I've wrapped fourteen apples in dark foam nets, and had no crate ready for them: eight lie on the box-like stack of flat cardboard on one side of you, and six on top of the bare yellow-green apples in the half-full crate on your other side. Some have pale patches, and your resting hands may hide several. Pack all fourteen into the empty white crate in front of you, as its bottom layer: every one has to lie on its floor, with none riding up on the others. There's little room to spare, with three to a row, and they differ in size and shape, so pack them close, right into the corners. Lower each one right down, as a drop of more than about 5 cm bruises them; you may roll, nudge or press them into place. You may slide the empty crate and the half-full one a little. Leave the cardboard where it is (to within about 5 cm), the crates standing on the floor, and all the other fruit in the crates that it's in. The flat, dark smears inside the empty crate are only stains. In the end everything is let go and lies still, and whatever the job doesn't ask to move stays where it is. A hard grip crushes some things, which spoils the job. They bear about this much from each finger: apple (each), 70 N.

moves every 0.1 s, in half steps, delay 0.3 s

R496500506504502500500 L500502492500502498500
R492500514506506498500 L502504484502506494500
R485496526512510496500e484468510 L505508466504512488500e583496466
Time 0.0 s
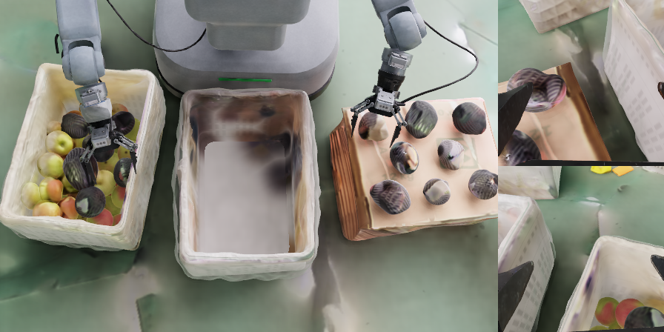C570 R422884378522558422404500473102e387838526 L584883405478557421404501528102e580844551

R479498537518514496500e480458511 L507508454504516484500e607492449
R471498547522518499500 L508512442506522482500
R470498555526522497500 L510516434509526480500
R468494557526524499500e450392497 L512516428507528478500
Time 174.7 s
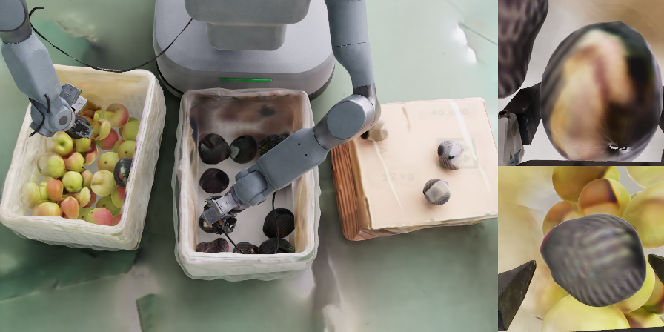C570 R375940441495596529587518455098e370784450 L477968374459591490446486583075e569838408

R500508502 L494500488
R500506500 L496500488
L496502492
L498502494
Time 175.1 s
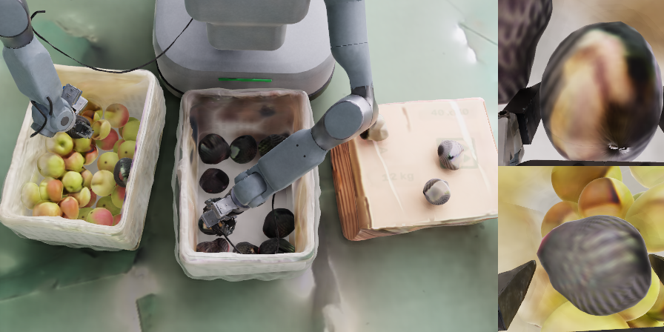C570 R375942442494596529587519455098e371784448 L477969372459591490446485583075e568839409

L500506498
L500508498e502514508
Re506496490 L500510500e502516510
Re506496488 L500510500
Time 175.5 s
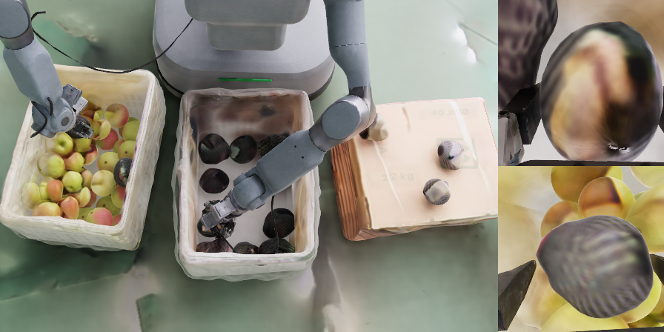C570 R375943442494596529587519455098e372785447 L476969371459591489446486583075e566839409

L502510498
L500510498
L500510500
L502512500
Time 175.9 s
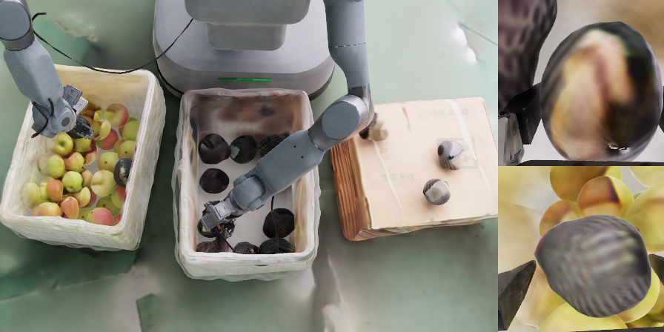C570 R375943442494596529588519456098e372784446 L476971371460591489446486583075e566841410

L500500500
L500500500
hold
hold
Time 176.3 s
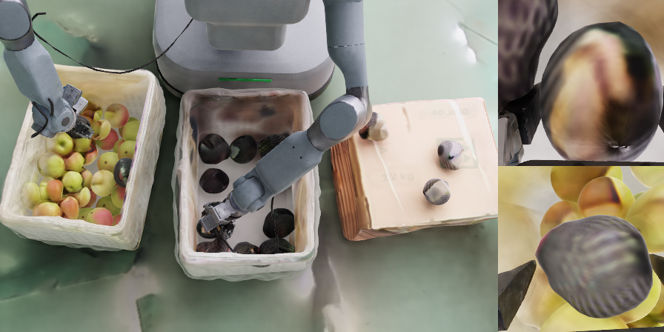C570 R375943442494596529588519455098e372784446 L476972371459591489446485583075e565842410

hold
R500496498 L500502500500500500514
R500490498 L500502500500500500510
R502492500500500500494 L502502500500500500508
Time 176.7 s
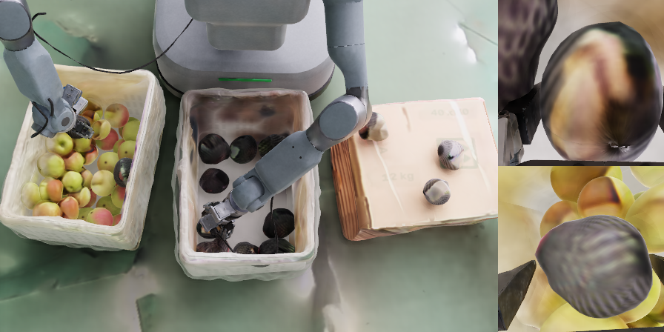C570 R375943442494596529588519455098e372784446 L476972371459591489446486583075e565842410

R504498504500500500494 L504500496
R502500506502500500488 L504500496
R502500504502500500488 L504500496
R500500504502500500488 L502500496
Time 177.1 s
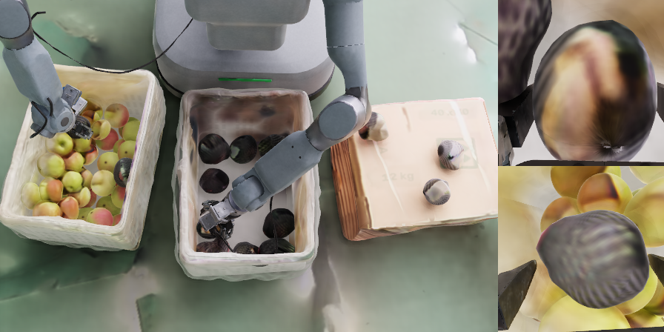C570 R375942441494596528588519455096e372783446 L475972371459591490447485583084e565842410

R500500502500500500488
R500500500500500500488
R500500500500500500488
R500502500500500500488
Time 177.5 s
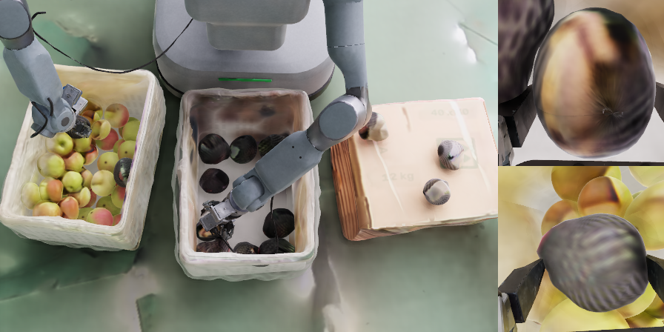C570 R375941442494595529587519455080e372783446 L476972371459591490446485583084e565842410

R500502500500500500488
R498502500498500500488
R498502500498502500488
R500502500498502500494
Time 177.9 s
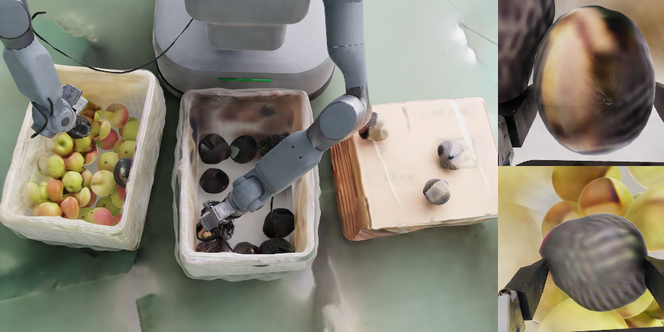C570 R375941442494595530588519456075e372783446 L476972371459591490446485583084e565842410

R500502500500502500494
R500498500500502500494 L506474500
R498496498500502500504 L510450502
R500492498 L508430506
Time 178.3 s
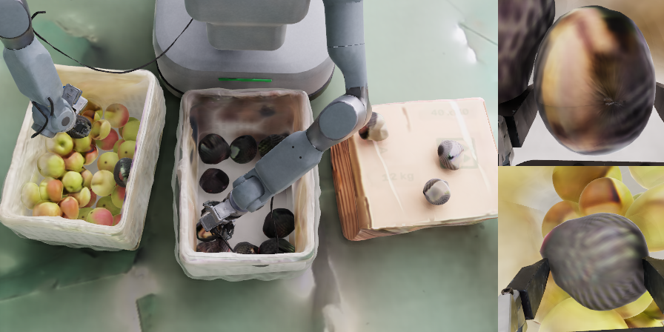C570 R375941442494595529588519456073e372783446 L476972371459591490446485583084e566841410

R500490498 L502426514
R502488498498500500504 L500424518e550468495
R502490500500500500504 L498448518e534478497
R504486500500500498504 L492446516500502504500
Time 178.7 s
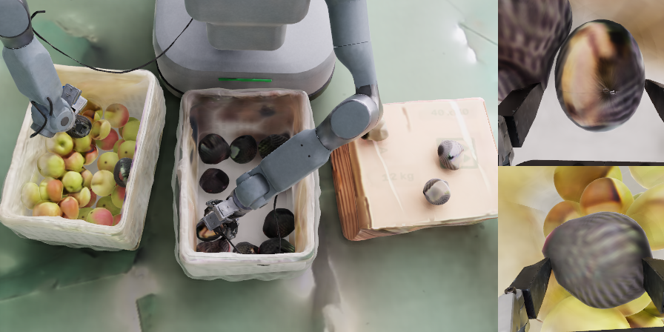C570 R375940442494595529588519456070e372783447 L479963369460591488445487583084e572836408

R504480500500500498504e489492528 L494436516
R504476500500500500504e487490532 L494424514498500502500
R506484500500500498504 L490444514
R510452494502500500504 L490428518500502504500e520450487
